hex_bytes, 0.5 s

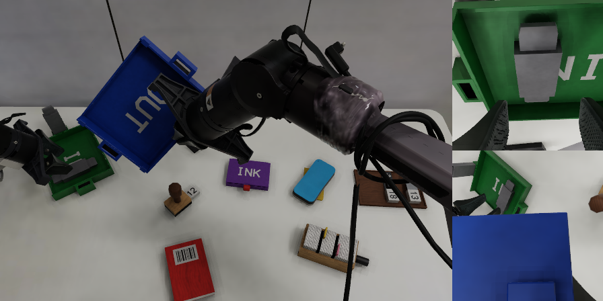R -65 425 344, -50 81 32, 74 59 -34, 3. L -350 632 440, 41 87 28, -54 -2 84, 45. Camera 688, 0 80 59, 100 0 0

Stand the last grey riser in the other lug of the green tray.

800800800800800800FFF7FE7FE8587F87FD8088D4
